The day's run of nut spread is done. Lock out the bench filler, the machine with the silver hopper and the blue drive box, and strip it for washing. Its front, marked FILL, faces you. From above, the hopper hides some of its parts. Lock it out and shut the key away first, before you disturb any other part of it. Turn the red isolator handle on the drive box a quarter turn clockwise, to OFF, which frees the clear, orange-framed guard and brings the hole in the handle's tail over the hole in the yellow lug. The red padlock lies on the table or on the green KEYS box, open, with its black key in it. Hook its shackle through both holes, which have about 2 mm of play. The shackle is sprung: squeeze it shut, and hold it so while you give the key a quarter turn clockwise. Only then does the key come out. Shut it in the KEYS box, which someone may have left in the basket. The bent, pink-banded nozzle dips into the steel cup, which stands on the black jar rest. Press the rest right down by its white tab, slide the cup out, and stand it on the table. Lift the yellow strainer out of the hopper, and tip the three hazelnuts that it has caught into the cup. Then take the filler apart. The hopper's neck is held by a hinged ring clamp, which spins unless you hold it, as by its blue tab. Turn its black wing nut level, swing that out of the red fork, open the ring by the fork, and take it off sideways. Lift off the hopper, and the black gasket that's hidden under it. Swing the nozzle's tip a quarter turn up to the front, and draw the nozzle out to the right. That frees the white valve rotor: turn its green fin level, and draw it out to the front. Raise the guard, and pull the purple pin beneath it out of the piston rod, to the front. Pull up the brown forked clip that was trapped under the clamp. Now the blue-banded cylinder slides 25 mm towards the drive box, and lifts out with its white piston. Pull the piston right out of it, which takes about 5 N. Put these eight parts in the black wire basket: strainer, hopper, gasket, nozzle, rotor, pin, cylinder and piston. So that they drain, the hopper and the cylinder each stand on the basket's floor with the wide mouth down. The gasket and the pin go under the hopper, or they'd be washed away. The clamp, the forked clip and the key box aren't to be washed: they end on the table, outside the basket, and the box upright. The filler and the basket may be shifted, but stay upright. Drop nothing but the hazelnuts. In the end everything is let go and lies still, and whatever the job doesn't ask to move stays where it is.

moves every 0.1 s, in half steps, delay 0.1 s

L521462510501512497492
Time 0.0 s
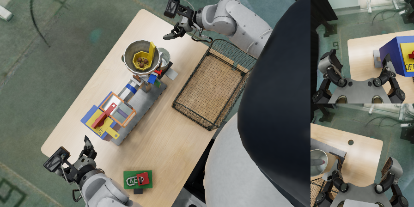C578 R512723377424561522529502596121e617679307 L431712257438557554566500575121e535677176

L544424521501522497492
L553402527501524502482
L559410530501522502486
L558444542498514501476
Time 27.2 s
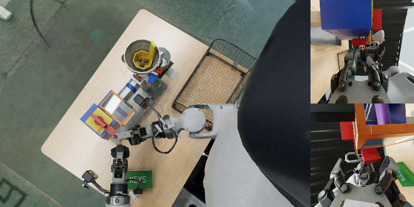C578 R472710265404520481520598504109e610680278 L473713261500502600501400502007e492651150

hold
hold
hold
hold
R501502504500500500486
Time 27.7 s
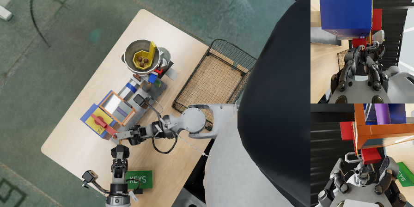C578 R472711265404520481520598504109e610680278 L473713261500502600501400502007e493652150

R500502507500500500486
R500502507500500500485 L500498500
R501500504500500500492
R501500504500500500488 L500496500
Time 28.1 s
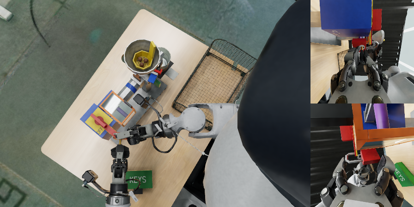C578 R472711266404520481520598504094e610680278 L473713261500502600501400502007e493652150

R499498503500500500491 L502494499e514506493
R499498503500500500487 L502494499e518506490
R499496503501500502490 L502494499
R499496503501500502477 L503496501
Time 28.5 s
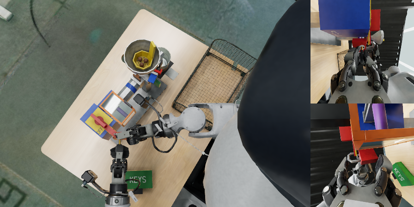C578 R472711266404521481520598505082e610680278 L472712261500502600502400502007e495652149

R499496503499500503481 L503498501
R499496503498500501482
R498496501500500500482
R498496501500500500482
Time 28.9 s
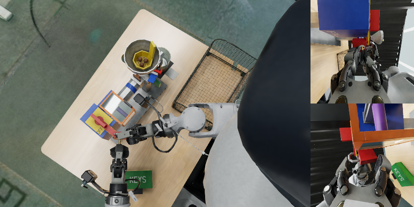C578 R472711266404521481520598505079e610680279 L472712261500502600501400502007e495652149

R498496501
R499496503
R499496503
R498496501
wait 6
L502500499500502532494
L502500499501502565494
L502500499502502577494
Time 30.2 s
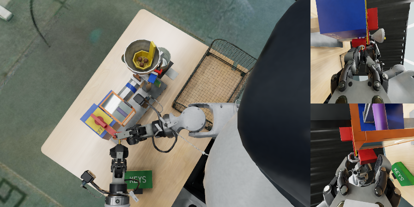C578 R472711266404521481520598505079e610680279 L472711261500503600518402503007e496653148

L502500499501502575494
L502500499501502575494
L502500499501502575494e537520497
L502500499501502575494e532518497
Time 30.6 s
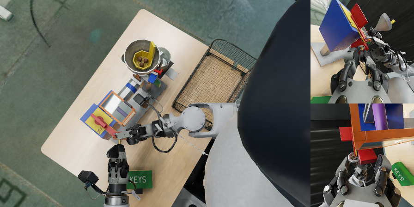C578 R472711266404521481520598505079e610680279 L473711261501503600568427502007e500655148

L502500499502500574494
L502500499502500574494
L502500499501502575494
L502500499501502575494
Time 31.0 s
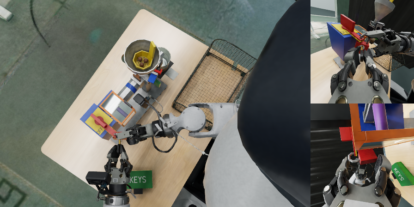C578 R472711266404521481520598505079e610680279 L473711261500502600597474501007e504657147

L502500499501502575494
L502500499501502543494
L502500499501502512494
L502500482
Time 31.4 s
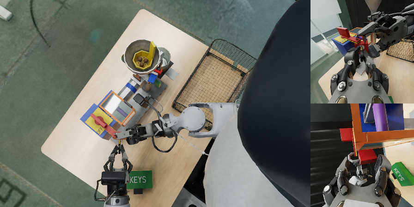C578 R472711266404521481520598505079e610680279 L473711261500502600599514500007e505657147

L501500470
L501502463
L500504476
L500502483
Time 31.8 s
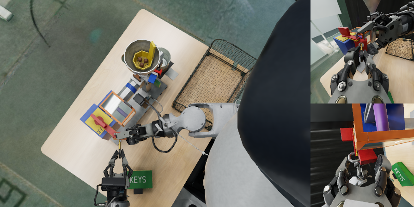C578 R472711266404520481520598504079e610680279 L474711256501502600599514499007e505655145

L495498482
L494498480
L490498482
L490496482
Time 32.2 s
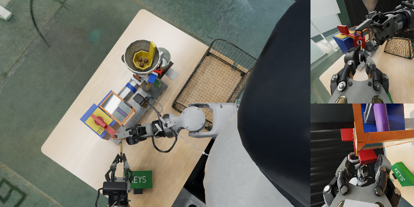C578 R472711266404520481520598504079e610680279 L475711253501502600599513498007e505654144

L490498482
L491498487
L488496494
L488496496
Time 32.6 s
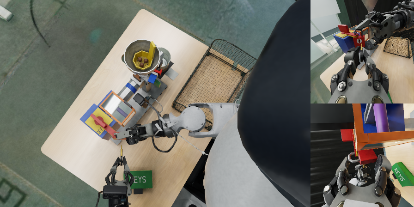C578 R472711266404520481520598504079e610680279 L475711251502502600599513498007e505653143

L489496498
L491498497
L491498497
L492498498
L492498498
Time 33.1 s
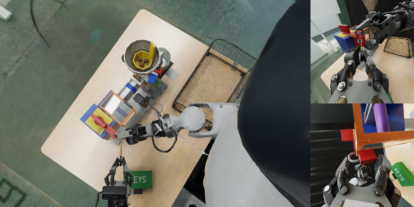C578 R472711266404520481520598504079e610680279 L474711251501502600599514499007e505653143

L492498498
L494498499
L494498499
L494498499
L494498499
L493498497
L494500499
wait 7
R500500500500500500514 L504522481492498496494
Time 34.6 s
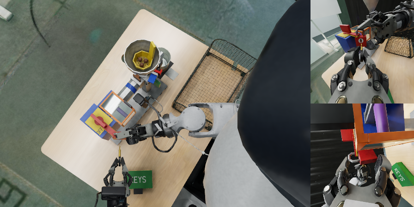C578 R472711266404520481520598504079e610680279 L474711251501502600599514499007e505653142

R500500500500500500505 L509544460485498493494
L511558449483498493494
R502502496500500500521 L513556445483498493494
R502502496500500500523 L516554443483498493494
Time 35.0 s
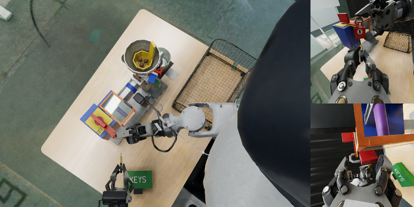C578 R471711267404520482520598505088e610680279 L474718244499510600599510500007e505651141

R502502496500500500515 L515550441483498493494
R514502500 L517548440484498491494
R527502501 L516546435484498491494
R534504503 L517544437485498493494
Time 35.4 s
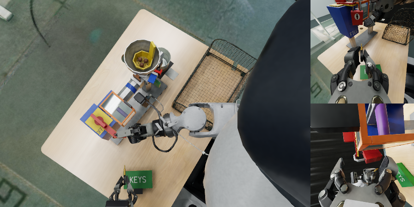C578 R472710267404520482519598505107e611680279 L477727233498520598600506501007e506649138

R548500506 L517542437484498494494
R559496508 L518542434484498494494
R563496507 L515542434485498496494
R562504520503498493493 L516544435485498496494
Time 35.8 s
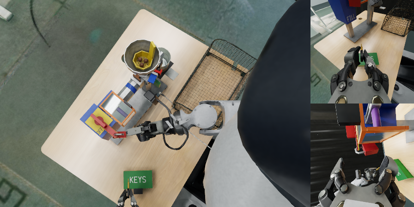C578 R481708269404520482519598505107e620678280 L479735221497530595600502502007e507646136

R563512535504498488493 L519546436484498494494
R559514540505500487495 L520544438485498496494
R557518543507500485488 L520548445483500497494
R556520546507498485489 L519554450481500496494
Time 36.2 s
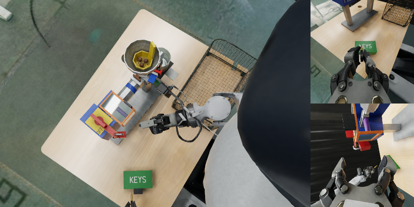C578 R492710276405527483526596508098e629674283 L482744209497539592600500504007e508646135

R556522549509498484493 L520558455481500496494
R556522549509498482485e536478517 L521564474482500498494
R556522549507498483486e536478517 L519570489483500500494
R554520553507498483491 L517568500484502499494
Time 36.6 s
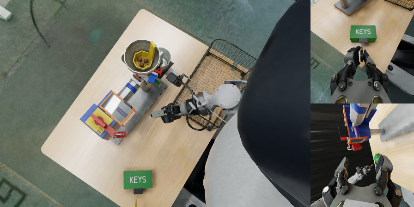C578 R502713286409538484536592513081e637670287 L485756202497551586600499504007e510648137

R555522552508496480480 L512542499490502500494
R554518553509496482481 L503514501e509508503
R552518551509496482488
R551520552510494479468
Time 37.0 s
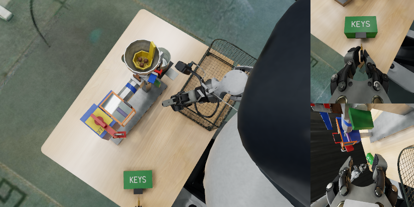C578 R512717296415550485547586519059e642666293 L487762202498555583600500503007e511653140

R547520558509492477470 L505502497
R540518555510492479480 L505502497
R525524561510492476468
R512528563511492473471
